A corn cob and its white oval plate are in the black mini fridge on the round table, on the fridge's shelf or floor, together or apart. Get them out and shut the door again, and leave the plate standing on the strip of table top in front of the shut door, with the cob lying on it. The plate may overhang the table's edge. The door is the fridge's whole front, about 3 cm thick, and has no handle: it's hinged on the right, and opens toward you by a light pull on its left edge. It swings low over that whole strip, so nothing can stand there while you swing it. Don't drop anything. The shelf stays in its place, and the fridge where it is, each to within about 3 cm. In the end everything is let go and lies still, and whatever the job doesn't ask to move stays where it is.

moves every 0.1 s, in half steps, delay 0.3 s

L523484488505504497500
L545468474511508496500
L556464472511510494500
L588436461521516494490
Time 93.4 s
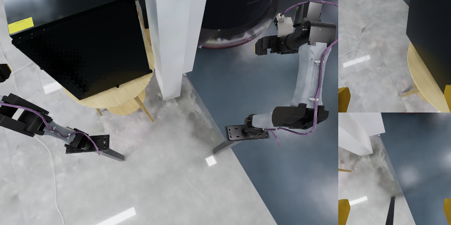C571 R603662378494588548599501511093 L324663360496555583600499506093

L613414458527524495490
L636402458531528496491
L648398460534530494500
L641404473532528494500
L631412481530524493500
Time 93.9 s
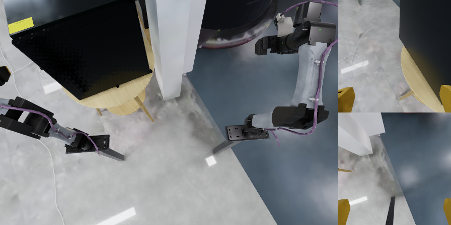C571 R603662378494588548599501511093 L332656353500549587600500501083

L624422486528522493500
L593440490521516494500
L592448494520516489500
L594452499519516487500
L598454497519516487500
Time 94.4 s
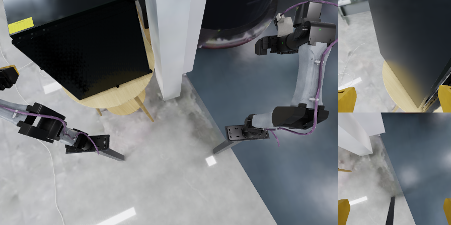C571 R603662378494588548599501511093 L352643349511538592599501488080

L592460498517514487500
L596456497517514487500
L602448500519514487500
L579456500517512487500
L551466499514508488500
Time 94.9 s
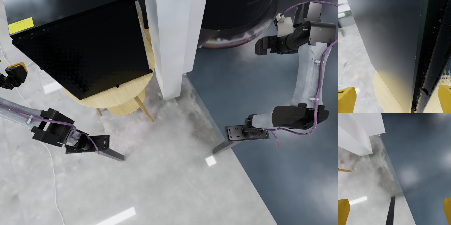C571 R603662378494588548599501511093 L366637348517531594598504481080

L522480500508504487500
L512488502506504489500
L512492502506506489500
L512492502506506491500
L512494502505506493500
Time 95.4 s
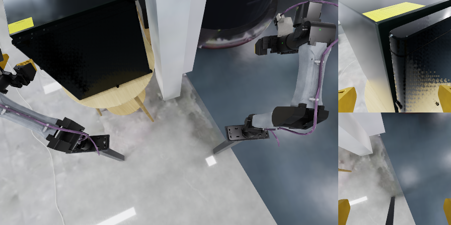C571 R603662378494588548599501511093 L375632348520526594598504479080

L508494499503504494500
L506496499
L504498499
hold
hold
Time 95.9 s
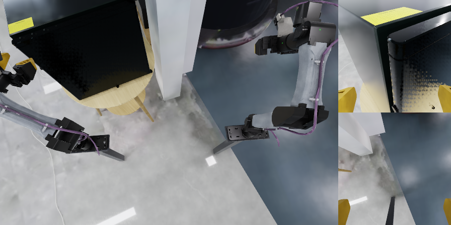C571 R603662378494588548599501511093 L376631349523523594597500476080

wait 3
L507494516502508498500
L512490533504518499500
L517488542506522499500
L511488543508520499500
L508492532508512499500
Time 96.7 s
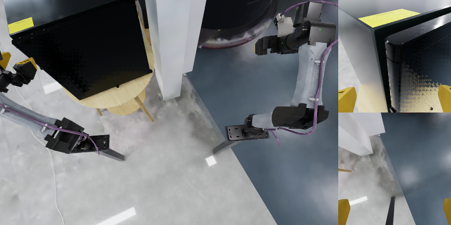C571 R603662378494588548599501511093 L378631350526523594596499473080

L508492522508508501500
L510492514508504503500
L515488509509504506500
L517490507509504506500
L523490508509506506500
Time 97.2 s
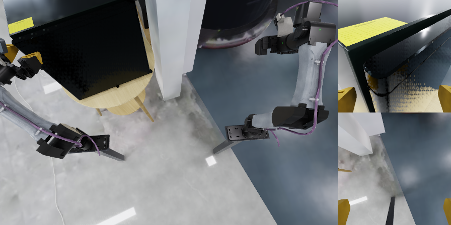C571 R603662378494588548599501511093 L382630356539519590592496461080

L528492503507506505500
L535492498505506505500
L540492491506508503500
L547492486506508501500
L556490473506506499500
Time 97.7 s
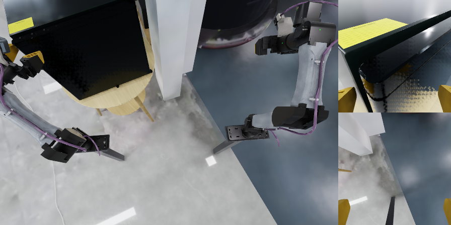C571 R603662378494588548599501511093 L383631356535519592594499465080

L562488462507504497500
L567488453507504493500
L564490451505500493500
L557490453504500489500
L544494457500494488500
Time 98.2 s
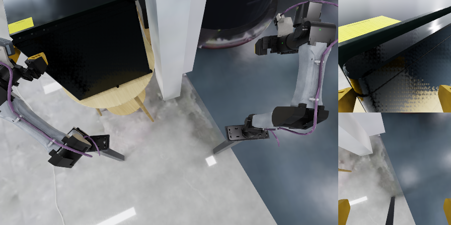C571 R603662378494588548599501511093 L387631353528520594596502471080

L519452475505490493500
L497408493511488498500
L485374503516486501500
L482366507516484501500
L485408536496488501500
